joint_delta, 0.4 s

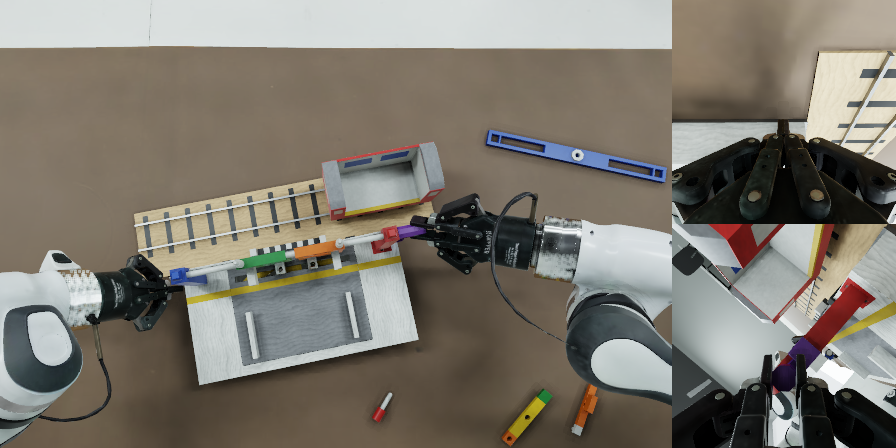R joints 110 -75 -95 -135 -23 165 72, 557 -122 166, 21 91 -35, -74 -9 -67, 19. L joints -33 -3 24 -145 -48 141 -68, 464 291 36, 10 -49 -87, 98 19 0, 0. Camera 454 15 873, 15 -1 -99, 0 -100 1

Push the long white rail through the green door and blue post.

R500500500500500500500481 L492501506501496500499500
